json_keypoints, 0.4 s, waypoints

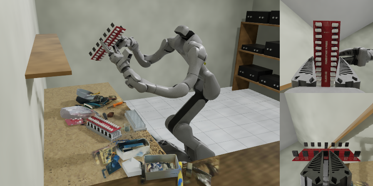R 581 -10 662, 70 70 14, 53 -39 -75, 21. L 610 39 659, 29 -76 59, -80 -53 -28, 106. Camera 980 1686 915, -32 -88 -34, -94 34 0
{"right": {"points": [496.4, -93.6, 645.0, 569.9, -2.1, 676.9, 591.6, -17.9, 646.4]}, "left": {"points": [575.6, 129.9, 588.5, 559.5, 5.9, 640.9, 660.7, 72.2, 676.8]}}

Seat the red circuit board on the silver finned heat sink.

{"right": {"points": [520.6, -125.0, 555.2, 610.3, -57.1, 597.9, 617.7, -58.0, 579.3]}, "left": {"points": [609.6, 101.4, 580.2, 608.6, -25.8, 586.3, 684.1, 3.7, 613.9]}}
